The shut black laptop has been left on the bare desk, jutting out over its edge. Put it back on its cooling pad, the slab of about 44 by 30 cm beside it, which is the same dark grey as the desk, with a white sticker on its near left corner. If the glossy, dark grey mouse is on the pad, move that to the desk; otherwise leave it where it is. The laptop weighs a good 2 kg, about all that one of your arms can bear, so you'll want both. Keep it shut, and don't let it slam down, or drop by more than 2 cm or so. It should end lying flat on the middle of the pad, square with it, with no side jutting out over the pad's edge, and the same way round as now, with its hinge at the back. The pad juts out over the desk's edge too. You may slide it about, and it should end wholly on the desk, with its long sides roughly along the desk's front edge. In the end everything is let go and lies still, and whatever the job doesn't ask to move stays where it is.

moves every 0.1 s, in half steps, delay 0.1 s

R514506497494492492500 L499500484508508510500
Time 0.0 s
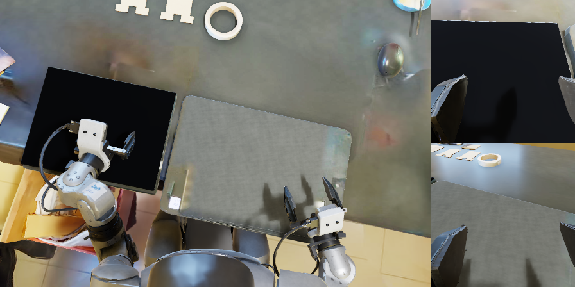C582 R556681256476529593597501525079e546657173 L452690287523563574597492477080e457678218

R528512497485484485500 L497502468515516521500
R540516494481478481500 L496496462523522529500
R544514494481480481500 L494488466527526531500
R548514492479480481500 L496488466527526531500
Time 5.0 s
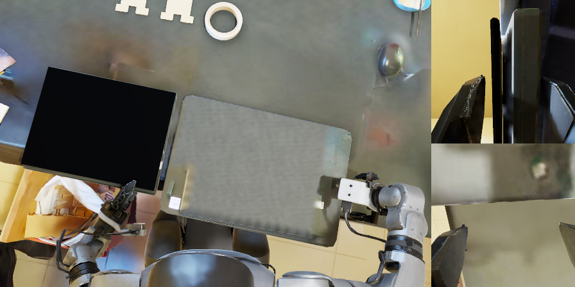C582 R594710248486599502523501597079e583646208 L461709257554502584499600498046e449672194

L512500507502502498460e488496505
L510504504500502500472
L508506504498500500475
L508506502498500500475
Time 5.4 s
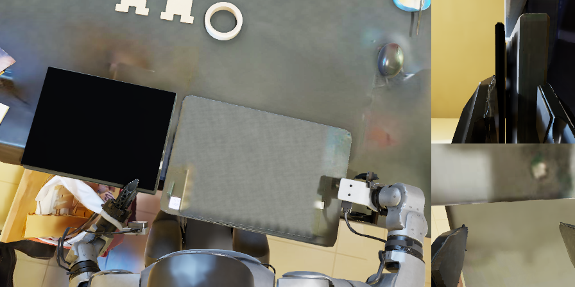C582 R594710248486599502523501597079e583646208 L462708258555499584501600501026e448672195

L508506504498502500475
L506482506498502492490
L502462504493502482490
L498440508495502476490
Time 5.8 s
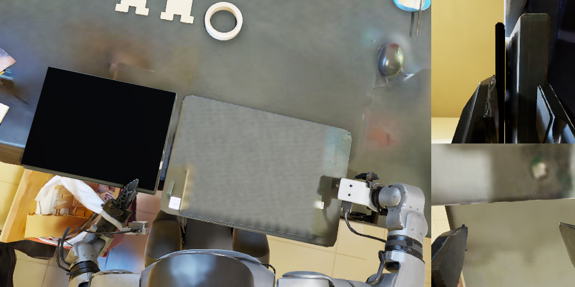C582 R594710248486599502523501597079e583646208 L462708258554501584501600498026e447671194

L496422510500502468490
L495410512506500464490e479480487
L493406514508498462490e479480489
L489408517508498464490
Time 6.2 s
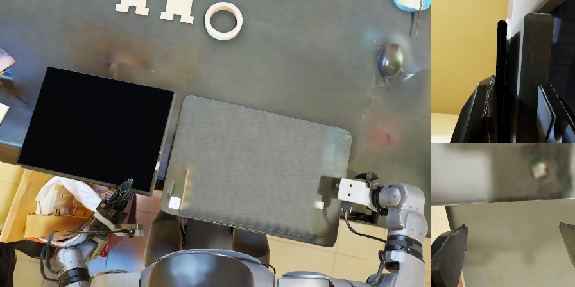C582 R594710248486599502523501597079e583646208 L460701257555502584512599490028e445668191

L487406517508498462490
L483406515508498464490
L481408515508498466490
L485428515511496473490
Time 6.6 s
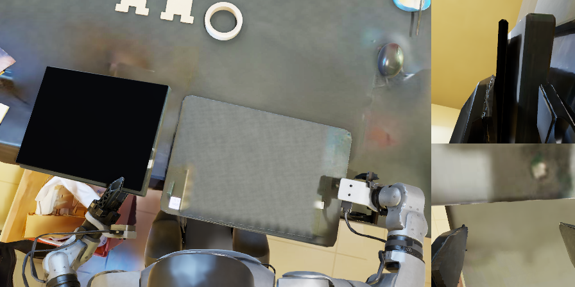C582 R594710248486599502523501597079e583646208 L458691258554497584527595486028e442665188

L491448512513498483490
L494462510514498489490
L494466510514498491490
L494466510514498491490
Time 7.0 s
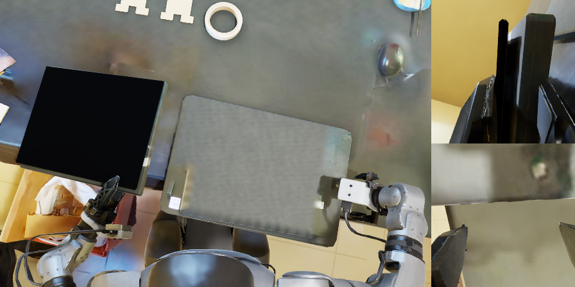C582 R594710248486599502523501597079e583646208 L457687258553495585533593485028e441663188

L494468510514498491490
L496470510514498493490
L496474508512496495490
L496484506508496498490
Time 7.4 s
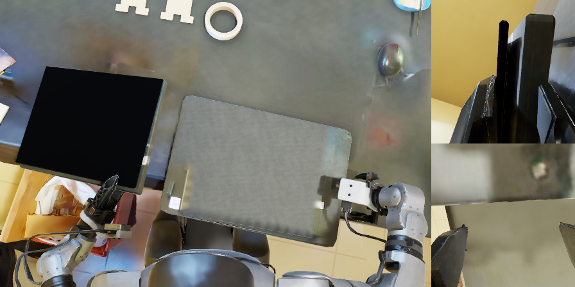C582 R594710248486599502523501597079e583646208 L457685259553491584535593488028e441664188

L496492504
L496496502
L496498502
hold
